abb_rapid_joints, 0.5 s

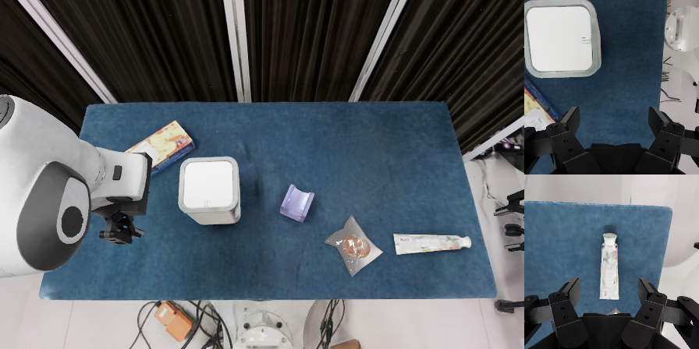R joints -15 -4 -24 -137 7 126 -2, 368 -517 194, -2 17 -98, -100 -7 0, 66. L joints 9 -37 -5 -152 -9 115 50, 347 255 293, 0 -9 -100, -100 -7 0, 76. Camera 204 10 864, 37 2 -93, 5 -100 0
T_ROB_R: MoveAbsJ [-15.5,-4.3,-23.6,-137.1,6.9,125.8,-2.2], vmax, fine, tool0;
T_ROB_R: g_MoveTo 65.7;
T_ROB_L: MoveAbsJ [9.4,-37.1,-5.2,-152.3,-9.1,114.9,50.4], vmax, fine, tool0;
T_ROB_L: g_MoveTo 75.8;

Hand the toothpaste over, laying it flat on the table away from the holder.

Stop;
